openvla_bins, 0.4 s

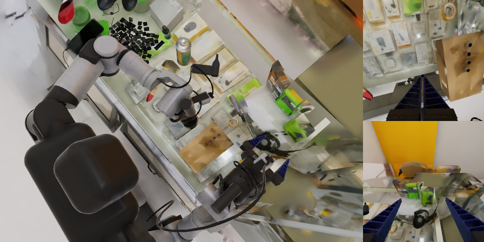R 309 91 1096, 73 -59 36, 67 73 -16, 103. L 30 -3 1326, 22 23 95, 49 81 -32, 7. Camera 1379, 0 -20 -98

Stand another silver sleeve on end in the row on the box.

128 128 128 128 128 128 255 133 141 120 132 147 136 0
